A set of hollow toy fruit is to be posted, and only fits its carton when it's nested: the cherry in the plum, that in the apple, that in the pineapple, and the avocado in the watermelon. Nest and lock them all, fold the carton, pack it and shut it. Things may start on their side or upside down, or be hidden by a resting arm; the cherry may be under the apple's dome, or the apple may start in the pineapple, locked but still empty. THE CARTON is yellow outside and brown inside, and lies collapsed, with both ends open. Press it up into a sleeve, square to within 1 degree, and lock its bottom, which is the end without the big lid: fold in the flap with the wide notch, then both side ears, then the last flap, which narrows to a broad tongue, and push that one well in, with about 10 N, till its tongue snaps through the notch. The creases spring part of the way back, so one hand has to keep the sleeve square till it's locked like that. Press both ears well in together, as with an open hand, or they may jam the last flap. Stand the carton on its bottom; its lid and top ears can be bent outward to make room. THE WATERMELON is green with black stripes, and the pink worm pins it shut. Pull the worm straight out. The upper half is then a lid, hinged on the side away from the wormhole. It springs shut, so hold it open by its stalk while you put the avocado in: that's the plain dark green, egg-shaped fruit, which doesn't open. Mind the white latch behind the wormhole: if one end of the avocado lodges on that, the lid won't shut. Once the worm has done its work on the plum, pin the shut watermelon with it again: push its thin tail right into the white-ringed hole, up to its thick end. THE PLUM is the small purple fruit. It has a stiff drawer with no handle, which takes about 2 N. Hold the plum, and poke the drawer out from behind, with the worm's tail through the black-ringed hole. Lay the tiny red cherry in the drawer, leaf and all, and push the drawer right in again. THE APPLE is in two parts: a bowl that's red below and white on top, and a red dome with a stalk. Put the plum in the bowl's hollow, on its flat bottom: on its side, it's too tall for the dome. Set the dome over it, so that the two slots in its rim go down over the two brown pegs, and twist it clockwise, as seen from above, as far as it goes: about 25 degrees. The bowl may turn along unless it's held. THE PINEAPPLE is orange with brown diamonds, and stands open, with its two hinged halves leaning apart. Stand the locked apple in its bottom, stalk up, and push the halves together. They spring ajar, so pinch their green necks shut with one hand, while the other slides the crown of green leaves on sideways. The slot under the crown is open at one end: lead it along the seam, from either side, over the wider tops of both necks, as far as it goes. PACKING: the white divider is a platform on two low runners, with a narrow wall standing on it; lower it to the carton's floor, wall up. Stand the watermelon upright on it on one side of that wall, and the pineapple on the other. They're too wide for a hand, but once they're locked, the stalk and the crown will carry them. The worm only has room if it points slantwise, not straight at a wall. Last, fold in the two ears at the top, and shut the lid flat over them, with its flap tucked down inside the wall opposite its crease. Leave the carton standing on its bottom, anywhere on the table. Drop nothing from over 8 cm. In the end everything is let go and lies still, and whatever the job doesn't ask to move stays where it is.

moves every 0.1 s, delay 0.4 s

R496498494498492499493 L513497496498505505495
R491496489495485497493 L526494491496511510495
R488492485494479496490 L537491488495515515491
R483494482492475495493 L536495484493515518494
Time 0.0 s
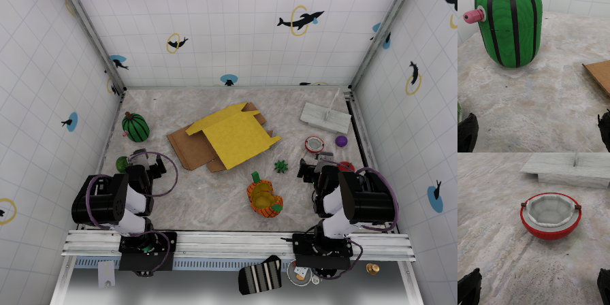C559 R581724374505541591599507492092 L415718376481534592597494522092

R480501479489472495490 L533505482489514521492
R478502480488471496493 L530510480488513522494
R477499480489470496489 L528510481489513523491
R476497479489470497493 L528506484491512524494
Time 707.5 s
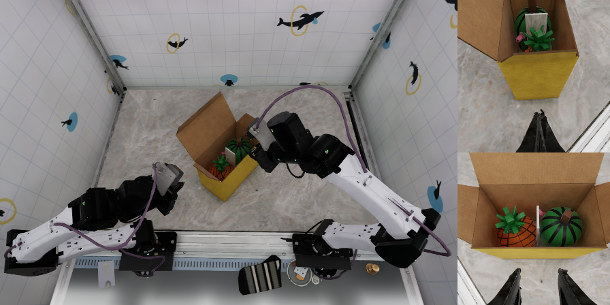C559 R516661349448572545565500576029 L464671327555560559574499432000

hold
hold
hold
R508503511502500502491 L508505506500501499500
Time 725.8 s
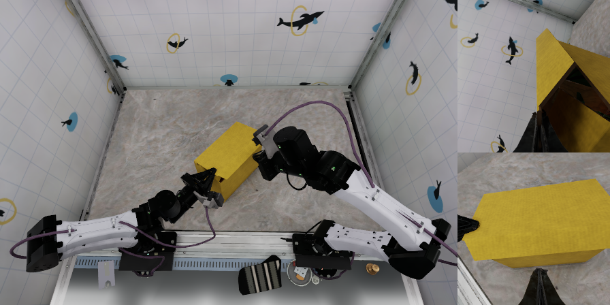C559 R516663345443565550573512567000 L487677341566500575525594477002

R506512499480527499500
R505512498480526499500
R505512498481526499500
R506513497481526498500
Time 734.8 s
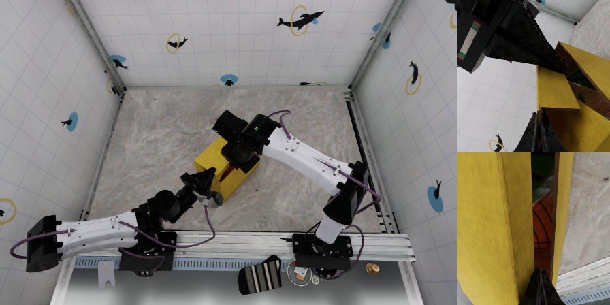C559 R502682349478596519571529435000 L487676342566500575528593476002

R501500498 L502508497511501511499
R501500498 L502509497509501511499
R501500498 L502510497508501510499
R503500497 L502509497507501509499
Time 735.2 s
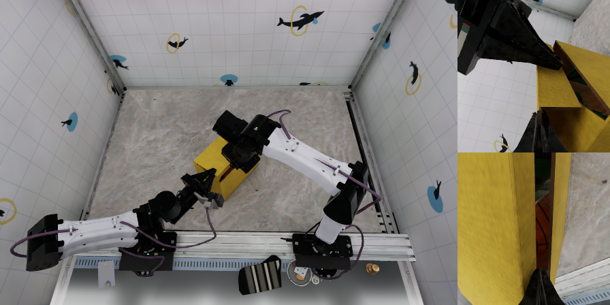C559 R502682349479596519571528436000 L487678341566500575523595480002

R504500496 L502509497507501509499
R503500496 L502509497506501509499
R503500496 L502508497506501508499
R504500497 L502508497506501508499
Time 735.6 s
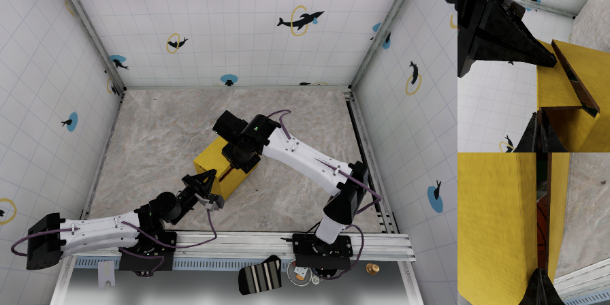C559 R502682349479596519571528436000 L487679341566500575520597483002

R504500497 L502508497506501508499
R503500497 L502508497506501508499
R503500496 L502508497506501508499
R503501497 L502508497506501508499
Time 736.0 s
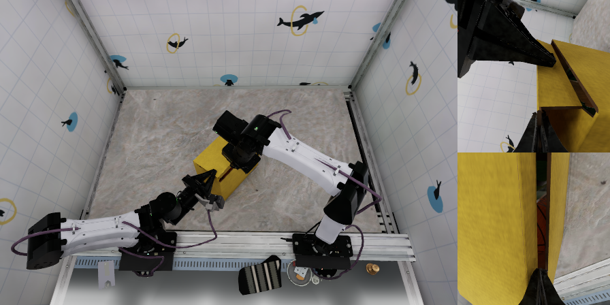C559 R503682349479596519571528436000 L487679341566500575519597484002

R503502497 L502507497505501507499
R502502498 L501507498504501507499
R502502498 L501507498504501507499
R502502498 L501507498504501507499
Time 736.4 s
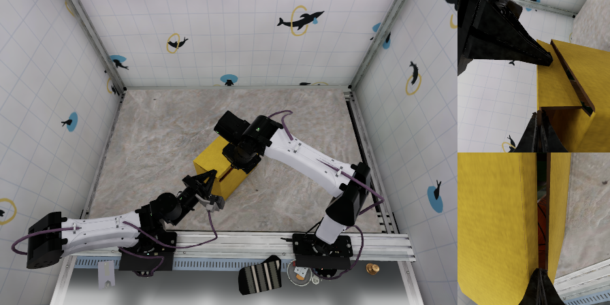C559 R503681349478595520571530436000 L487679341565499576518597485002

R502502498 L501507498504501507499
R501502497 L501507498504501507499
R501502497 L501507498504501507499
R502502498 L501507498504501507499
R502502498 L501507498504501507499
R502502498 L501507498504501507499
R502502497 L502509498506501509499
R502503498 L502512498508501511499
R503504497 L502512499507501511499
R503504497 L501512499506501511499
R502504498 L500512500505500511499
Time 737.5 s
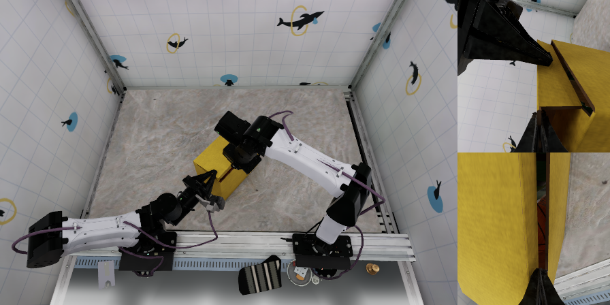C559 R503681349478595521570530436000 L488679341566499575518597486002

R502504498 L500512500505500511499
R501504498 L500512500505500511499
R501504498 L500512500505500511499
R501503498 L499512500505500511499
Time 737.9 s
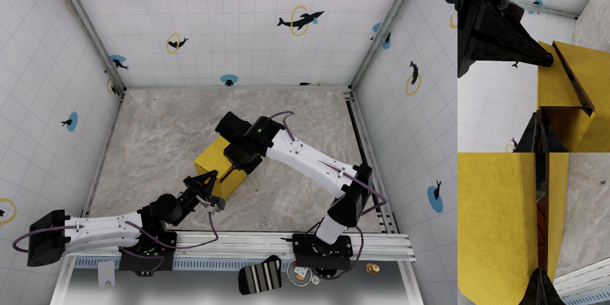C559 R503681348478595521570530436000 L488679340566497575518598488002

R501503499 L499512501505500511499
R501502499 L499512501505500511499
R501502499 L499512501504500511499
L499512501504500511499
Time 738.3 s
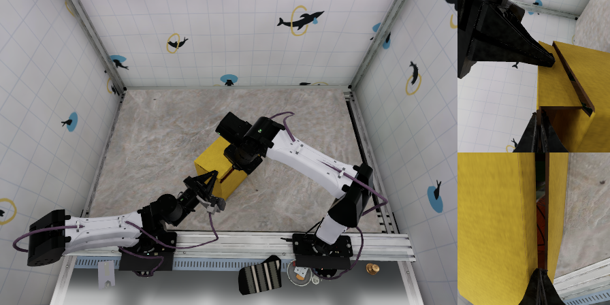C559 R504682348478595520570530436000 L488679340566497575517598488002

L499512501504500511499
L499512501504500510499
L499512501504500510499
L499511501504500509498
L499511501504499509498
L499511501503499510498
L499511501503499510498
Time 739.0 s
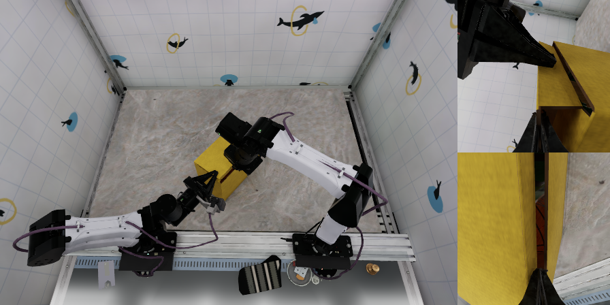C559 R504682348478595520570530436000 L488679340567497574517598489003

L499511501503499510498
L499511501503499510498
L499511501503499510498
L499511501503499509498
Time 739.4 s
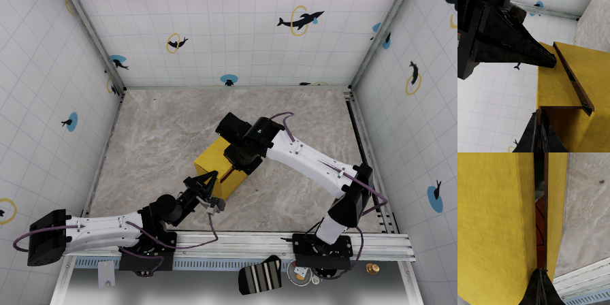C559 R504682348478596520570530436000 L488679340567496574517598490003

L499511502503499509498
L499511502500499507498
L499511502496500505498
L499509502495500503498
L498506502493500501498
L498502502493499500498
L498498503493499498498
L498498504494498498499
L498498504494498498499
L498498504495498498499
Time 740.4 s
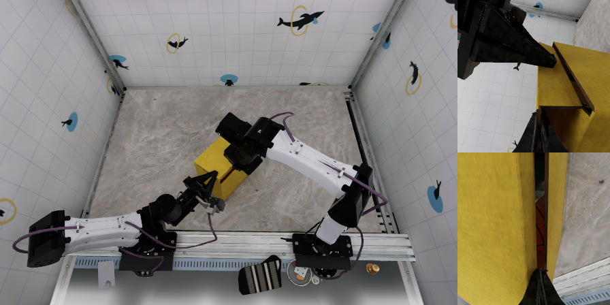C559 R504682348478596520570530436000 L488679340568496574517598489003

L498498504495498498499
L498498504495498498499
L498498503495498498499
L498498503496498497499
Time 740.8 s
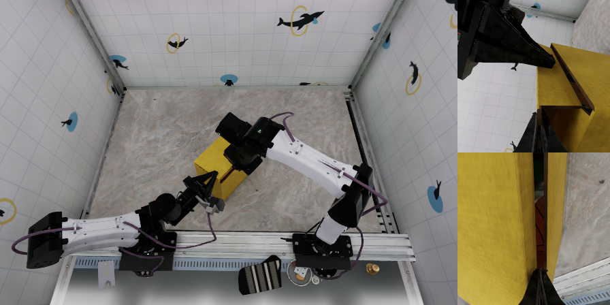C559 R504682348478596520570530436000 L488679340568498573517598487002

L498498503497498497499
L498498503497498497499
L499498502497498498499
R502501499 L499498502498498498499
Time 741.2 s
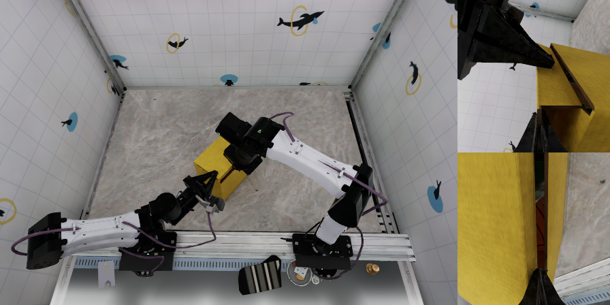C559 R503682348478595520570530436000 L488679340568499573516598486002

R502501499 L499498501
R502501499 L500497501
R502501499 L500497501
R502501499 L500497501
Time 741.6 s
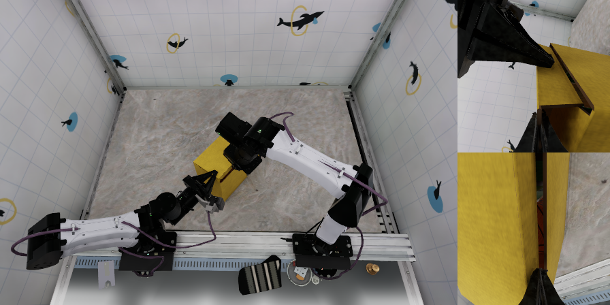C559 R503682348477595520570530436000 L488679340568500574517597485002

R501501499 L500497501
L499498501
L499498501
L500498501
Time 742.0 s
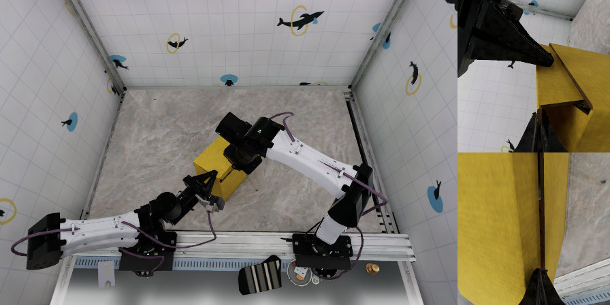C559 R503682348478595520570530436000 L488679341567500574517597484002

hold
hold
hold
hold
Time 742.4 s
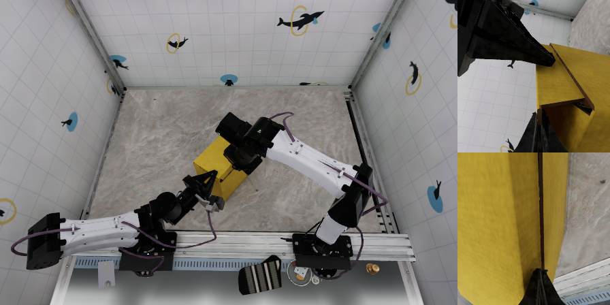C559 R504682348478595520570530436000 L488679341567500574517597484002

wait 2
L499498501
L499497501501499500499
L499498500503500501499
L499500500504499502499
L499502500505500504499
R501499499 L499503500505500505499
R501499499 L499504499506500506499
R502499498 L499505499507500506499
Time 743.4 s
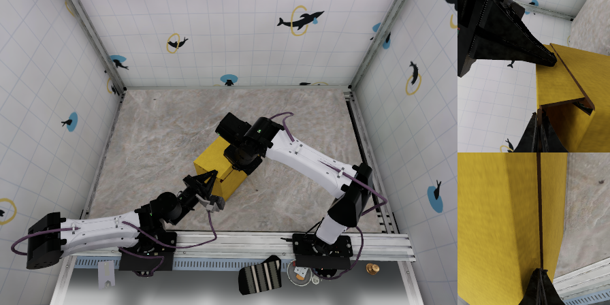C559 R504682348478596520571529435000 L488679341567500574518597484002

R502499498 L499507499507500507499
R502499498 L499508499507500507499
R502499499 L498508499506500507499
R502499499 L497507499505500506499
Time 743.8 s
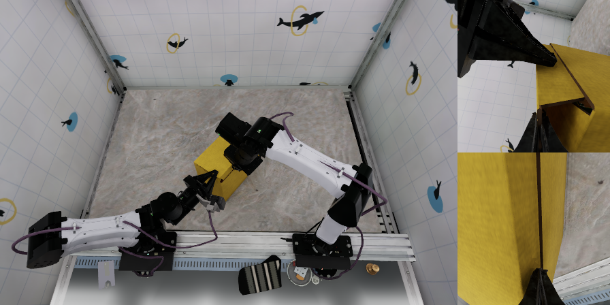C559 R504682348479596520571529435000 L489679341567500574517597484002

R501499499 L497506499505500506499
R501499498 L497506499505500506499
R501499499 L497506499505500506499
R501498499 L497506499505500506499
